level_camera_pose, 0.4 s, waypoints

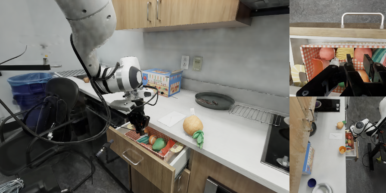R -23 409 573, 13 98 -12, -72 18 67, 26. Camera 616, 0 37 93, 100 0 0
R494602393513598488428518567026

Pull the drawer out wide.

R492613392510599491428514568026
